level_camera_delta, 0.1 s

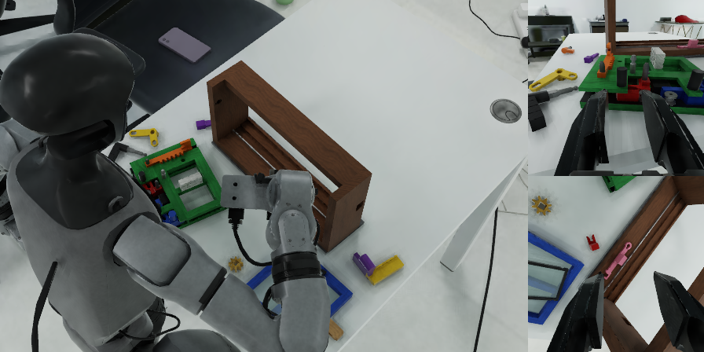R 18 889 542, -10 86 49, 7 -49 87, 41. L -261 1017 641, 84 -2 54, 54 0 -84, 28. Camera 1054, 0 84 55, 100 0 0

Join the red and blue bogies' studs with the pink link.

R501512504492487482501 L500500500500500500501
